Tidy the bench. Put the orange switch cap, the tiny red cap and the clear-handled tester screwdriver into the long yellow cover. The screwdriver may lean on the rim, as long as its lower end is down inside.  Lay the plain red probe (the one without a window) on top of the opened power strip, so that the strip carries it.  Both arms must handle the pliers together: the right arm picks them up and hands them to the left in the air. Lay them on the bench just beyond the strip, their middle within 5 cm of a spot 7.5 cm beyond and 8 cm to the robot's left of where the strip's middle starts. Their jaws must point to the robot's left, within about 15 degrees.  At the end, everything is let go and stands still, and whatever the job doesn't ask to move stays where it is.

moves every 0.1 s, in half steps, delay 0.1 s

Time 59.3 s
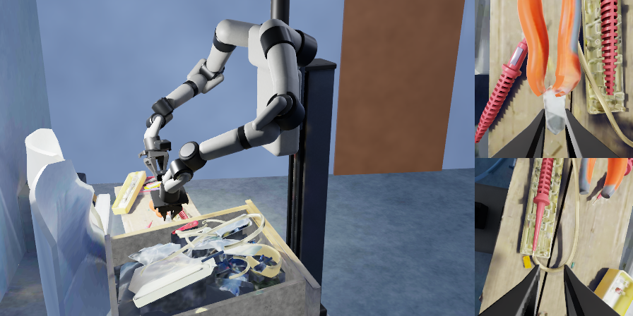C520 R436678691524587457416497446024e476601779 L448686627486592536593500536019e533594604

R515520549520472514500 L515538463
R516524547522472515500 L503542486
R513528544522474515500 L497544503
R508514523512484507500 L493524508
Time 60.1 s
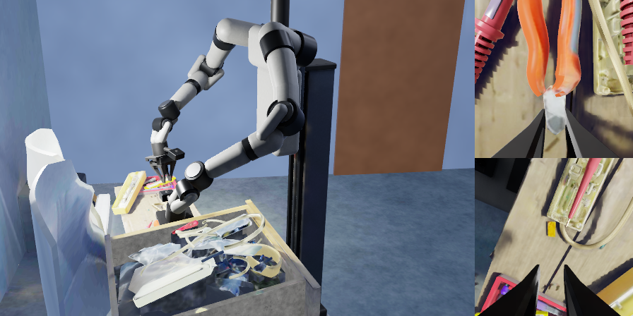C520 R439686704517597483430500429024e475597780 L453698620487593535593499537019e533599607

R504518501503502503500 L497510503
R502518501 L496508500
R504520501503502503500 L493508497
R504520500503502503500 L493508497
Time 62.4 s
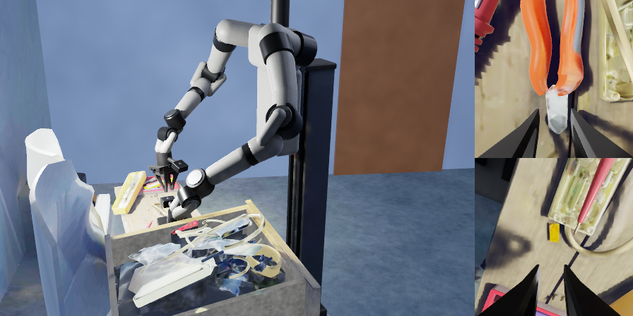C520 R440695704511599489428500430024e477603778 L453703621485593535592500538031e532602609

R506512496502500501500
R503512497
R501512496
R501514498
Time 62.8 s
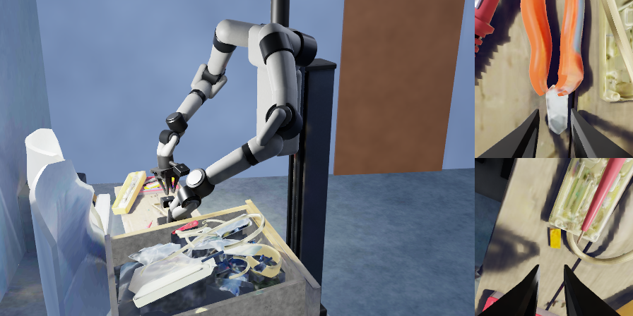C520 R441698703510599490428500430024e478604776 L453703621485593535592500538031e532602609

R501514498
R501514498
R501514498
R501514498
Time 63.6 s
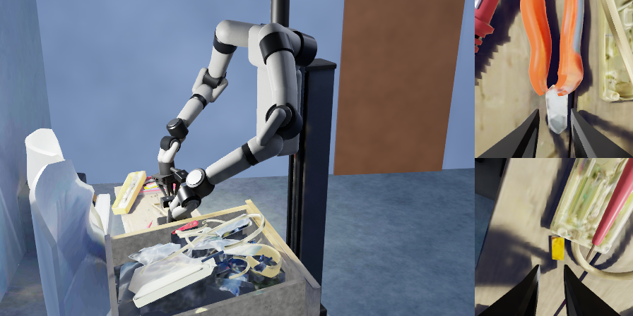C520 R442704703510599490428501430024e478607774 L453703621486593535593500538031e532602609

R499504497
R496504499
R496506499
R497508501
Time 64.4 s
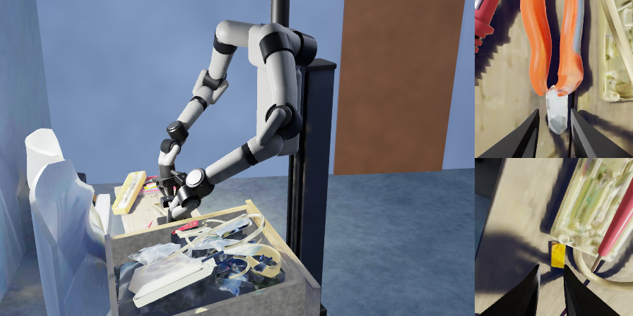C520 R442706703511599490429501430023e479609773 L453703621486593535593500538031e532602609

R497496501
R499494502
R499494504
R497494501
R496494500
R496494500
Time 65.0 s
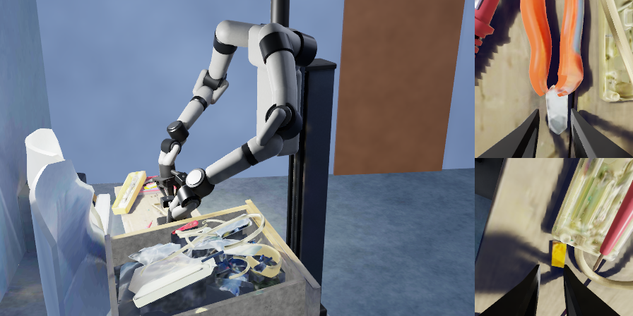C520 R442706703510599490429501430023e479608773 L453703621486593535593500538031e532602609

R496494500
R499494497
R500496494
R502498494
R503498493
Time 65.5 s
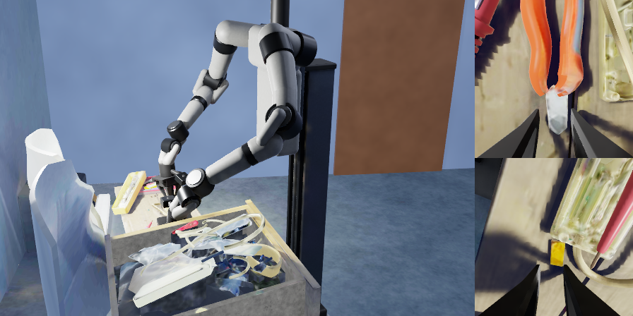C520 R442705703510599490428500430023e479608773 L453703621486593535593500538031e532602609

R504498491
R506498490
R506498491500498500477
R502498494500498500477
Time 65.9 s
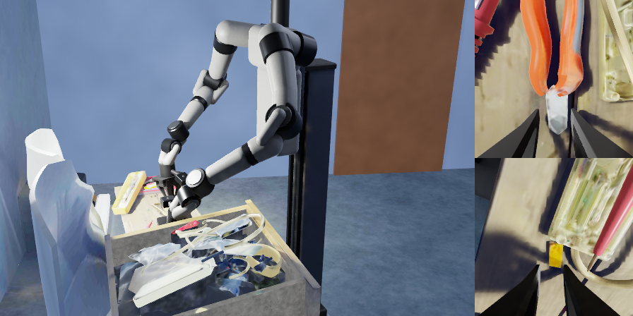C520 R442705703510599490428500431017e479609773 L453703621486593535593500538031e532602609

R501498496500498500489
R501498496
hold
hold
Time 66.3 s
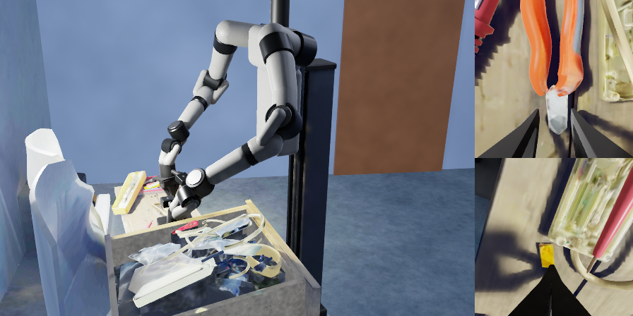C520 R442705702509599490428500431000e479609773 L453703621486593535593500538031e532602609

R500486500 L500484500
R499474504 L500466500
R496466505498504499500 L498448499
R490466513499508497500 L502442494
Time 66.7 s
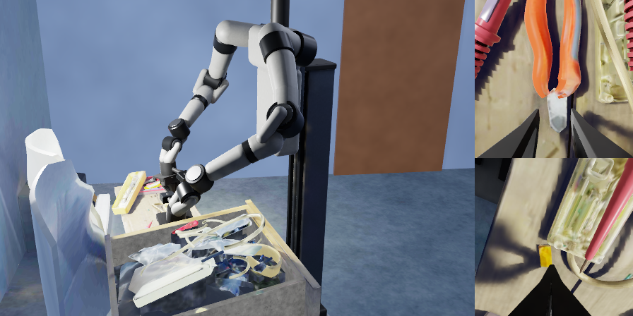C520 R443702701510599489429499430000e479607774 L452699622485592535593500538032e533599607

R491456512497512497500 L503424497
R490446513493518495500 L502410501
R486450514493518495500 L499420497
R485464516497514497500 L500438494
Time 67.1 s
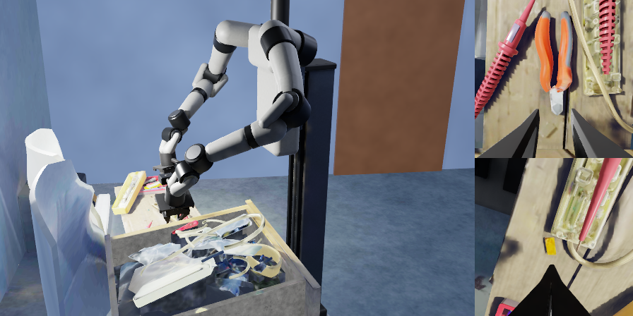C520 R443693702512598485423500436000e478603778 L451683622485592535593501538032e536591602

R494482509499508497500 L508472497
R494492504 L508494501
R494498504 L508506501
R494498504 L506504502
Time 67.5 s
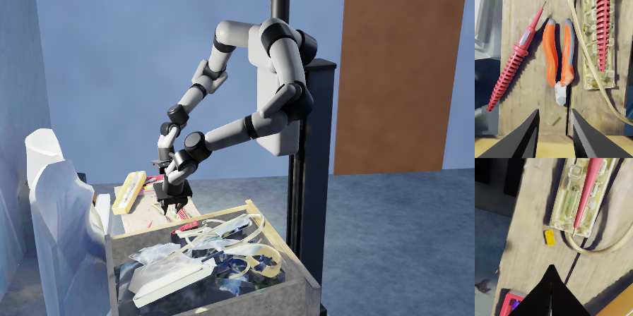C520 R443690703513598483421500439000e478601780 L451677621485593534593502538032e537586600

R494498504 L506504502
R494498504 L506504502
R495498502 L506504502
L504502501
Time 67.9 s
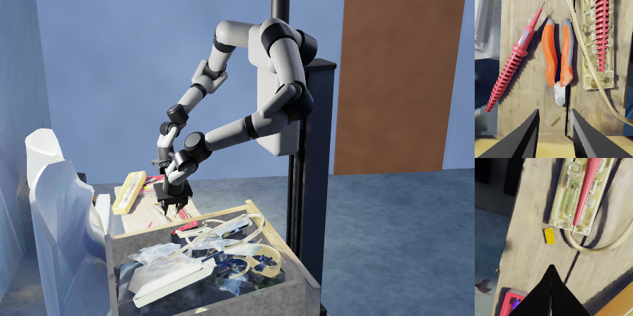C520 R442690703513598483421500439000e478601780 L451677622485593534593501538032e537586600

hold
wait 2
R502500501499510502539
R503502499497520501539
R508504497496530499531
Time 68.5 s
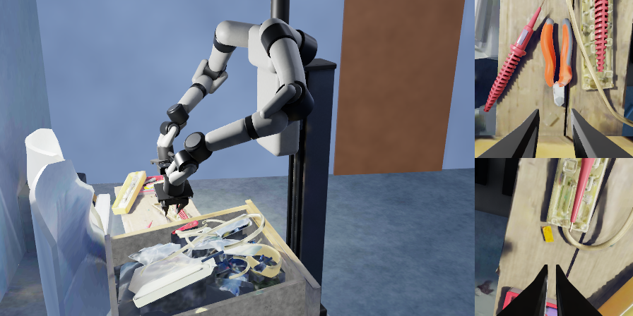C520 R442690703511598482417499444018e479601781 L451677622485593534593501538032e537586600

R510508496496536499510
R512506492496538500500
R512506492494538500500
R513504488494538500500
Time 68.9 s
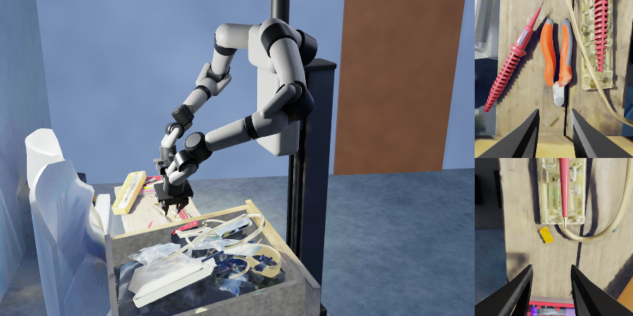C520 R442691704506598479406498467038e482604781 L452677622485593534593501538032e537586600

R513504490494538498500
R514506486493538497500
R511506489494538500500
R513506488494538500500
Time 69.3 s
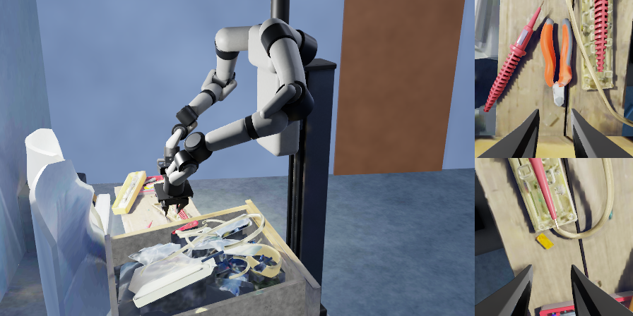C520 R443691703499597475400497495038e488611780 L452677622485593535593501538032e537586600

R516506487494538498500
R514504486494538498500
R514504486492538499500
R512504486492538499500
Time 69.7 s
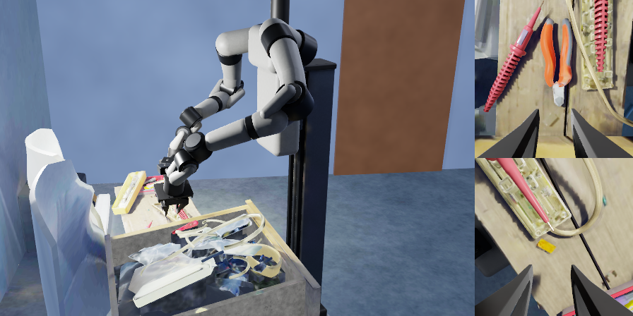C520 R444692702491596474403497522038e496619777 L452677622485593535593501538032e537586600

R515506489494538498500e552542467
R513504488494530498500
R506502490496524500500
R502500494497512501500
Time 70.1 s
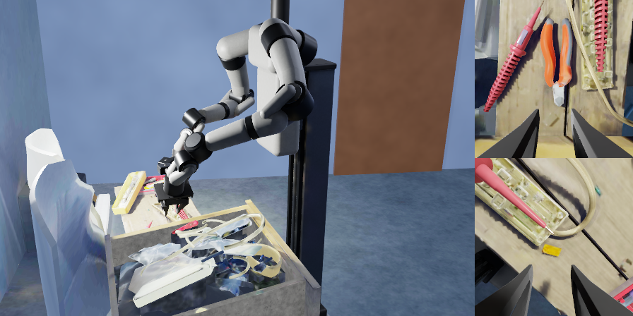C520 R446693701485595474410498544038e505626772 L452677622485593535593501538032e537586600

R503498493
R500498496
R497498497
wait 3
R498504499503500497500
R498510499509500495500
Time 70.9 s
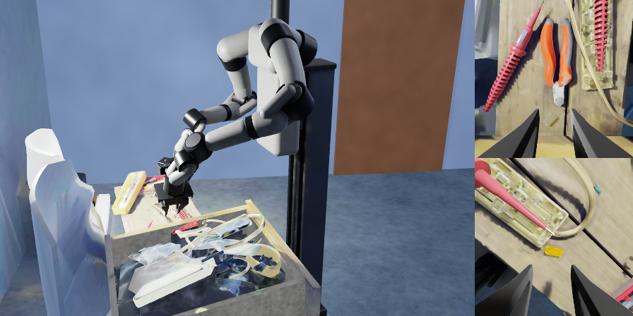C520 R446693701485595474412499548038e506628770 L452677622485593535593501538032e537586600

R495514502513502494500
R500514500511500494500
R495514502508500497500
R495514502507500499500
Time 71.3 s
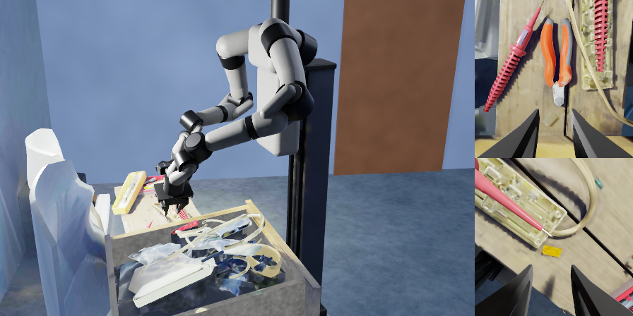C520 R445695701488597480413499549038e503628767 L452677622485593535593501538032e537586600

R500516500508500497500
R500516500509498495500
R495510502505500498500
R496510500
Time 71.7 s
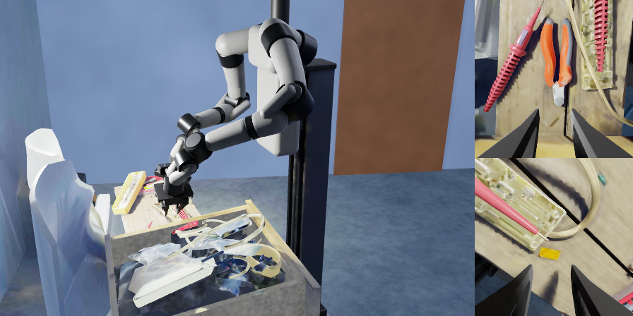C520 R445698701490598484412499548038e500628765 L452677622485593535593501538032e537586600

R500516500
R501520503
R500518500
R500518500
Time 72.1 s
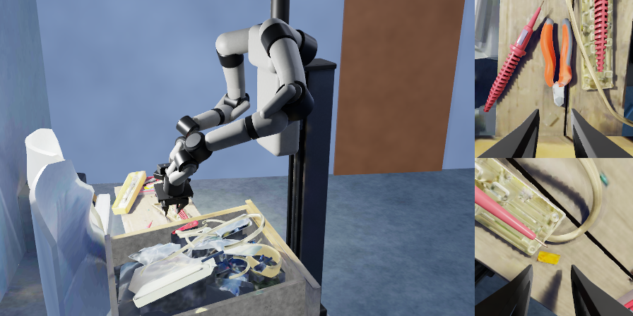C520 R445700701491598484413499548038e500628764 L452677622485593535593501538032e537586600

R502518501e494498498
R502518501e494498500
R502516501
R500512500
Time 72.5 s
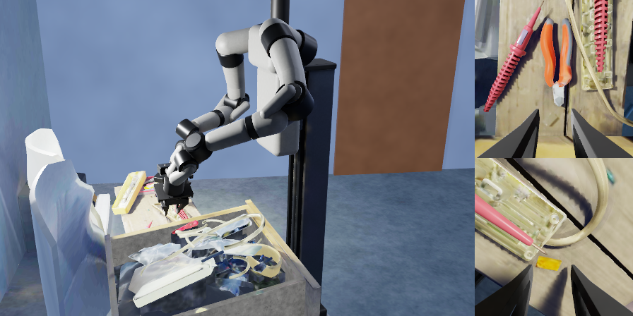C520 R445703701490598485413499549038e500628763 L452677622485593535593501538032e537586600

R500510500
R500510500
R500512500
R503512499
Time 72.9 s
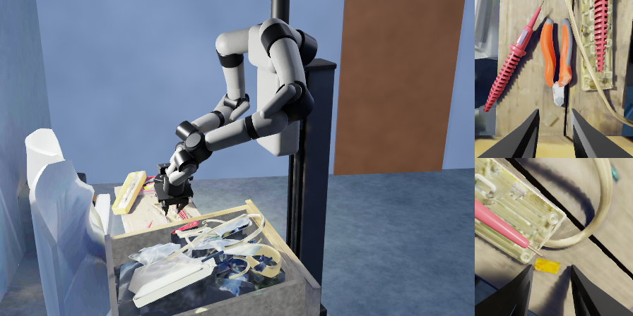C520 R445705701491598485413499549038e500628763 L452677622485593535593501538032e537586600

R500500500
R500500500
hold
hold
R502502501500500500462
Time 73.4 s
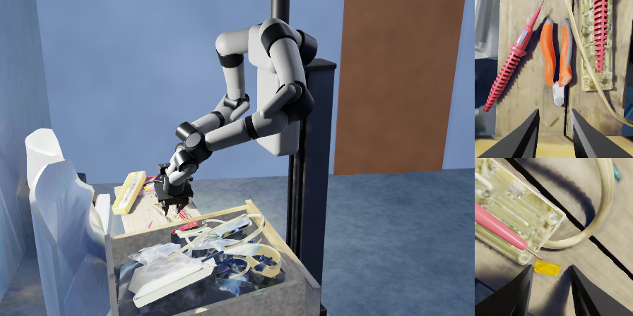C520 R445706701491598485413499549038e500629763 L452677622485593535593501538032e537586600

R504502501500500500462
R502502501500500500475
R500502500500500500475
R500500500500500500475
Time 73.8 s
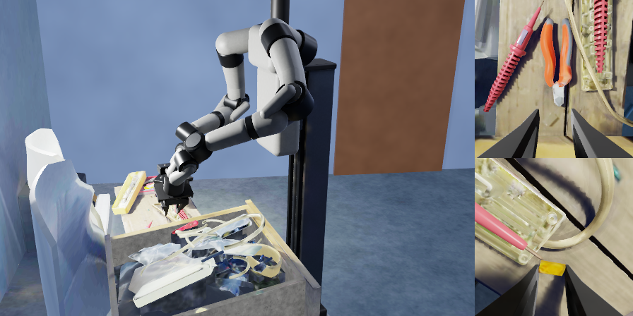C520 R445706701491598485413499549026e500628763 L452677622485593535593501538032e537586600

R500482500
R500466500497498501490
R496450499491500505490
R497446503489504506490
R500450506487506506490
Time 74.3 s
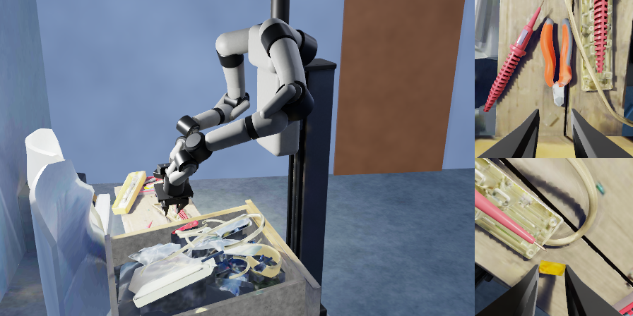C520 R444698700487597480412498548026e500628765 L452677622485593535593501538032e537586600

R500454506487506506490
R502476505492502503490
R506494502
R506502502
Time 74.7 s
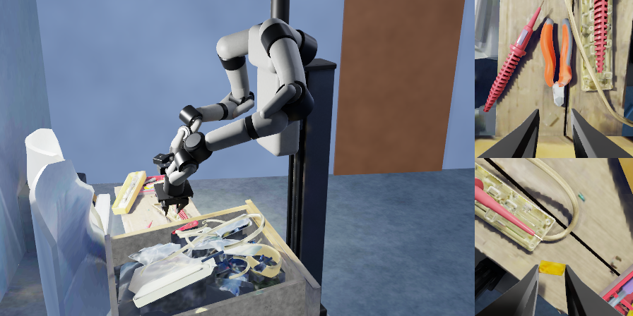C520 R443690700483595474414498551026e504628769 L452677622485593535593501538032e537586600

R504502501
R504502501
R504502501
R475500497501508498490
R448498490501514496490
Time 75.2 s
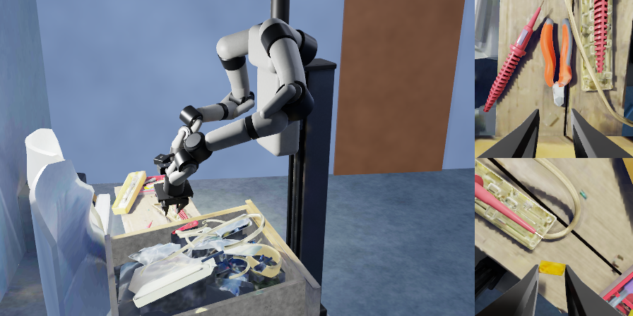C520 R443691701483595475414499551026e504628768 L452677622485593535593501538032e537586600

R423492482501518498490
R416486477500518500490
R438490482500514500490
R442492483501514498490
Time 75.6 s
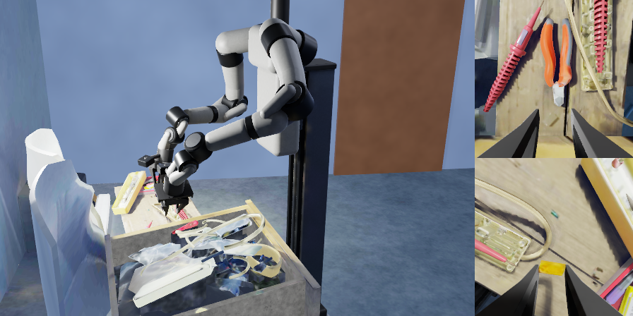C520 R431690698482596478420499560026e497629760 L452677622485593535593501538032e537586600

R433492484503516499490
R437490486502514501490
R434486482502514501490
R428492486503518499490
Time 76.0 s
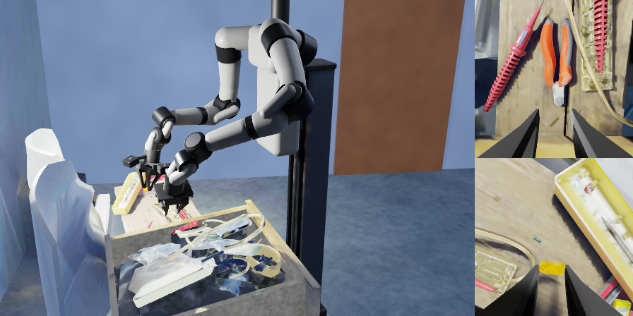C520 R420690695482596480426501567026e490628751 L452677622485593535593501538032e537586600

R435490489504516501490
R433484484503514503490
R433490484503514499490e449470450
R438490488502514501490e452470457
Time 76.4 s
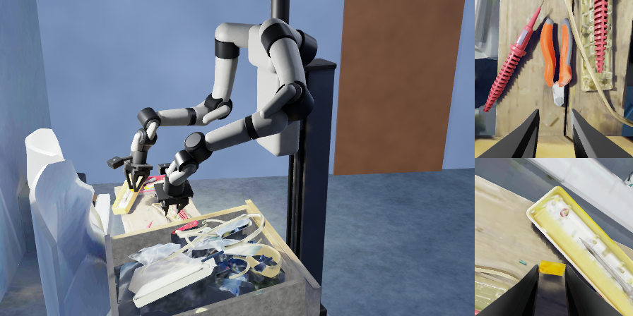C520 R409690694482597484434500575026e482626741 L452677622485593535593501538032e537586600

R450498484499510502490
R465516484500506500490
R481514493
R491514496
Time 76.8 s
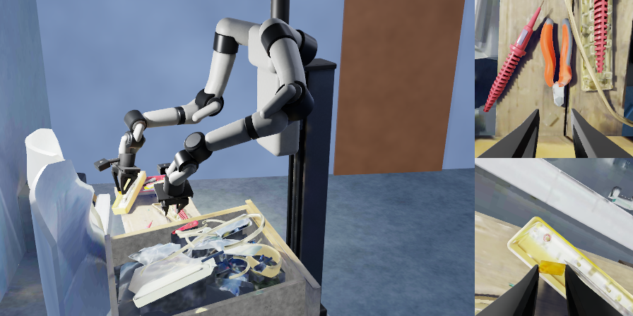C520 R400692692482597485439501579026e475621734 L452677622485593535593501538032e537586600

R489516500
R493520501
R495512502
R494506500
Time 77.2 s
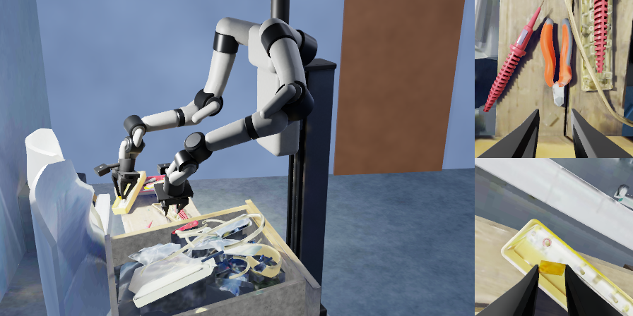C520 R400696691482597485439501579026e475621732 L452677622485593535593501538032e537586600

R493508501
R494512504
R494512504
R493510501
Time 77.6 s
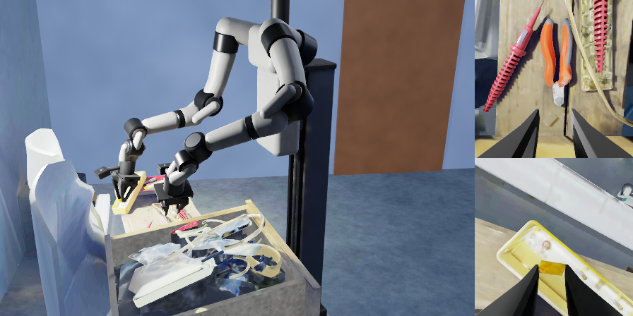C520 R400699691482597485439501579026e475620731 L452677622485593535593501538032e537586600

R494504500
R494498500
R494496500
R493496501
